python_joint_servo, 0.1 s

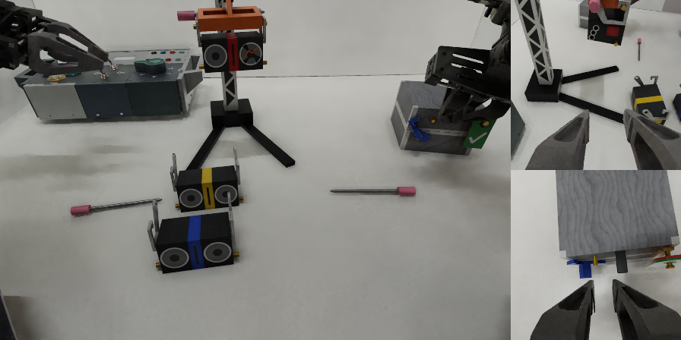R joints -1 -1 62 4 -7 14, 316 -289 94, 57 2 -82, -25 -95 -19, 14. L joints 23 17 35 114 -81 -37, 332 233 177, 15 -92 -36, -99 -16 0, 29. Camera -108 0 315, 79 2 -61, 1 -100 -2
right.servo_j([-0.016, -0.013, 1.088, 0.064, -0.124, 0.252])
right.gripper.move(0.014)
left.servo_j([0.403, 0.298, 0.618, 1.993, -1.420, -0.648])
left.gripper.move(0.029)

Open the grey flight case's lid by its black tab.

right.servo_j([-0.050, -0.055, 0.955, -0.018, 0.200, 0.240])
right.gripper.move(0.021)
left.gripper.move(0.030)
